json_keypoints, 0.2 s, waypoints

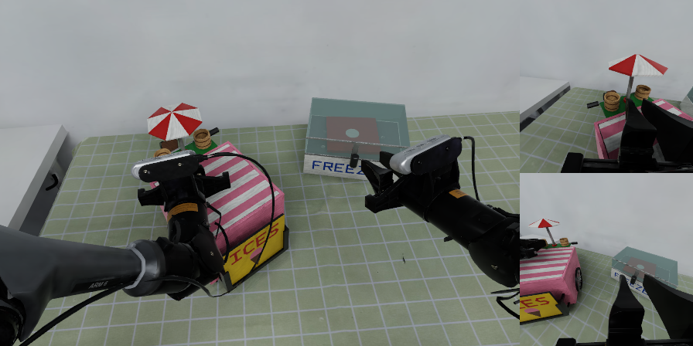R 392 -165 192, 85 45 -26, 47 -88 0, 33. L 421 162 180, 97 21 -15, 22 -98 0, 17. Camera 17 9 606, 66 3 -75, 0 -100 -5
{"right": {"points": [289.4, -219.0, 223.3, 379.4, -141.2, 192.2, 404.3, -188.4, 192.1]}, "left": {"points": [304.7, 136.0, 198.5, 424.5, 143.5, 180.4, 416.5, 179.7, 180.5]}}

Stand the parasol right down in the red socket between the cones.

{"right": {"points": [289.3, -218.9, 223.2, 379.3, -141.1, 192.0, 404.3, -188.6, 191.9]}, "left": {"points": [284.1, 134.6, 206.2, 404.2, 136.8, 188.8, 398.2, 172.2, 188.9]}}
